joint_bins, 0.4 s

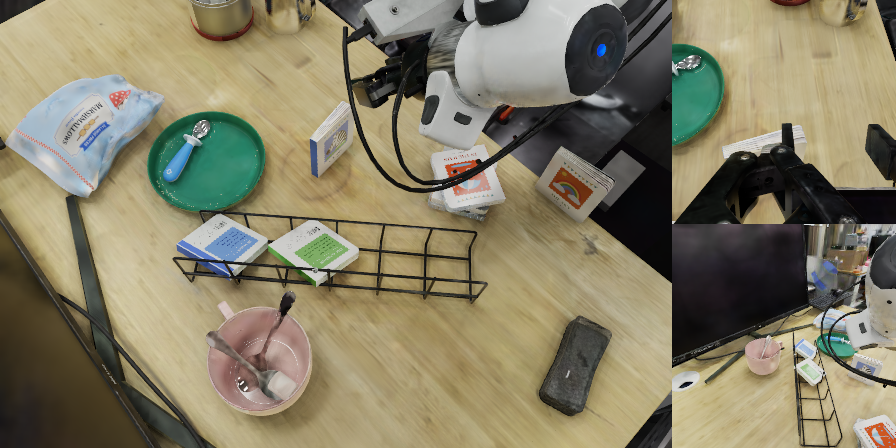R joints 5 0 25 -140 -39 108 -33, 389 51 182, -3 -71 -70, -100 6 -1, 55. Camera 774 402 757, -30 -34 -89, -75 66 0

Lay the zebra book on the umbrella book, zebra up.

117 125 116 134 152 144 147 159
